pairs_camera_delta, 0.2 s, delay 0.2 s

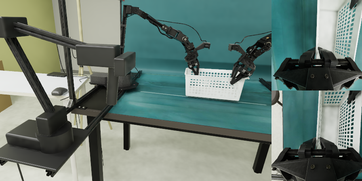R 474 -47 937, -49 78 38, 24 -30 92, 8. L 353 -99 1100, 43 88 21, -24 33 -91, 4. Camera 398, 1 -94 -35

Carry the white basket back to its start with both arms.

R: position x=+4 y=+11 z=+10 rotation rx=+1.5 ry=-0.4 rz=-1.5 grip=-8 | L: position x=-1 y=+11 z=+6 rotation rx=-0.8 ry=-0.7 rz=+0.6 grip=-4
